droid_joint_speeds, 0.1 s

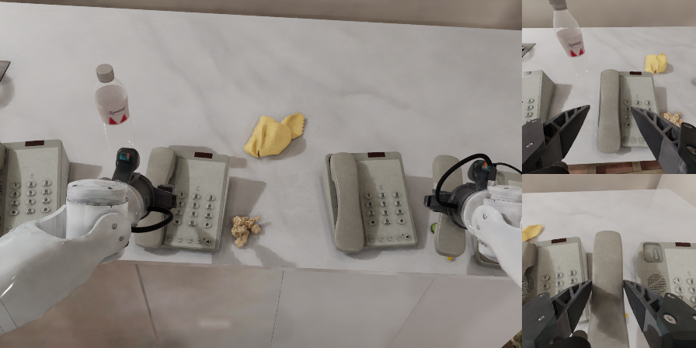R joints -36 -27 25 -82 96 27 -28, 583 -399 108, 68 -10 -72, -15 -99 0, 44. L joints 36 -42 -26 -97 -92 30 46, 581 175 134, 74 -7 -67, -11 -99 -1, 62. Camera 24 16 862, 63 -5 -77, -3 -100 5

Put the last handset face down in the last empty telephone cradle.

[-0.10, 0.14, -0.03, 0.13, -0.14, -0.26, 0.43, 1.00, 0.00, 0.00, 0.00, 0.00, 0.00, 0.00, 0.00, 0.17]
